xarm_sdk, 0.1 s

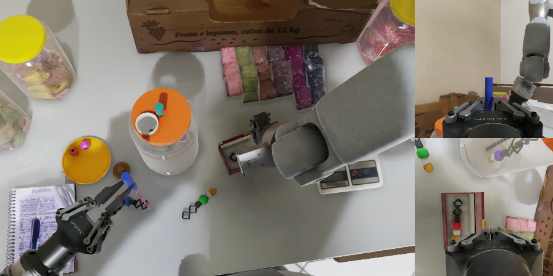R 396 -96 120, 49 10 -87, 85 17 50, 3. L 267 157 316, 56 -82 11, -82 -57 0, 14. Camera 100 53 980, 32 -6 -95, -17 -99 0
right.set_servo_cartesian([396.2, -95.7, 119.9, 150.2, -0.1, 101.3])
right.set_gripper_position(26)
left.set_servo_cartesian([267.3, 157.1, 316.2, 2.3, -83.8, 122.2])
left.set_gripper_position(113)

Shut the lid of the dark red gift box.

right.set_servo_cartesian([367.0, -103.1, 103.2, 149.2, 0.1, 101.4])
right.set_gripper_position(25)
left.set_servo_cartesian([277.3, 173.4, 337.0, -2.1, -83.8, 126.6])
left.set_gripper_position(0)
